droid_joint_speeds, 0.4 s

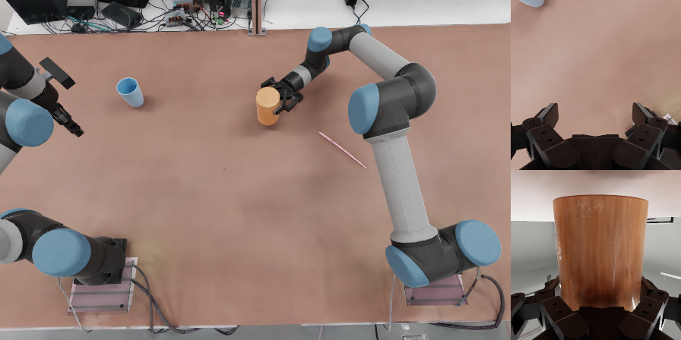R joints -164 -24 47 -22 -26 0, 517 -16 115, -67 74 0, -74 -67 0, 81. L joints -204 -116 117 -90 -91 19, 328 530 323, -1 -1 -100, -68 -74 1, 85. Camera -117 26 1033, 38 0 -92, -2 -100 -1

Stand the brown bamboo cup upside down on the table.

[0.00, 0.03, -0.01, -0.02, 0.00, 0.00, 0.52, 0.00, 0.00, 0.00, 0.00, 0.00, 0.00, 0.00]
